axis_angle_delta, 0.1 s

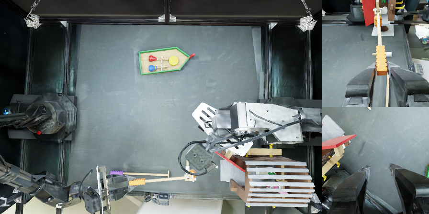R -35 -135 286, -19 2 -98, 64 76 -11, 31. L -212 103 176, 15 -96 -23, -99 -15 -1, 16. Camera -6 -1 870, 7 2 -100, 2 -100 -2

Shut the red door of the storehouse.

right position: 0.0 0.0 0.0; rotation: -0.18 0.01 -0.98 5.9; gripper: 2.0
left position: -0.1 -2.0 0.0; rotation: -0.04 0.11 0.99 0.2; gripper: 0.0
